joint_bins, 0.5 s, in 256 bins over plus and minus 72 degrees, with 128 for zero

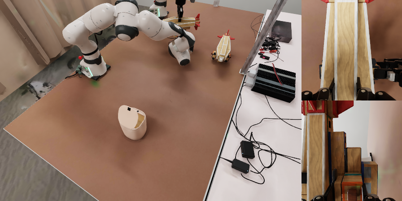R joints 3 61 35 -91 66 108 -53, 418 34 135, -49 87 2, 2 3 -100, 47. L joints -59 10 9 -115 0 125 -80, 388 89 225, 2 1 -100, 52 -85 0, 32. Camera 861 -1146 848, -33 52 -78, 87 50 -3

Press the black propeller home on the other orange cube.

131 126 124 128 132 126 127 22 128 128 128 128 128 128 128 0
